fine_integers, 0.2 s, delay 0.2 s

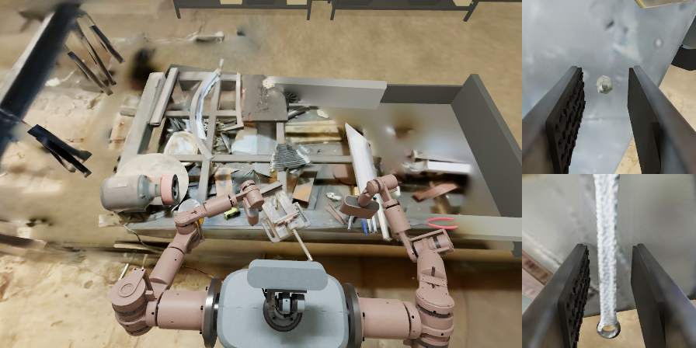R 489 -369 16, 1 1 -100, -22 -98 -1, 24. L 475 128 16, 0 1 -100, -94 -34 0, 24. Camera -89 38 1318, 54 3 -84, 4 -100 -1
48925,-36925,1566,-31167,3399,-141,2369,47537,12820,1615,-25673,17973,122,2412

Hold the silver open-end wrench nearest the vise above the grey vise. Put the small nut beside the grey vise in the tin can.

48923,-36926,1254,-31166,3436,-144,0,47535,12827,1312,-25658,17959,106,123
